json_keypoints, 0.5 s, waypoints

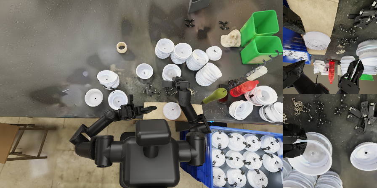R 518 -235 112, 49 0 -87, 87 0 49, 6. L 272 -72 126, 15 -89 -43, 8 -42 90, 72. Camera 58 48 1215, 30 -1 -95, -2 -100 1
{"right": {"points": [459.0, -234.8, 216.2, 506.8, -235.0, 105.4, 529.4, -234.9, 118.2]}, "left": {"points": [253.9, 35.3, 177.2, 276.0, -90.9, 167.6, 268.9, -52.4, 84.5]}}

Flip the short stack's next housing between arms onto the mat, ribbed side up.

{"right": {"points": [370.3, -188.7, 262.8, 424.7, -164.1, 158.3, 441.2, -161.7, 169.4]}, "left": {"points": [253.9, 35.3, 177.2, 275.9, -91.0, 167.8, 268.9, -52.3, 84.4]}}
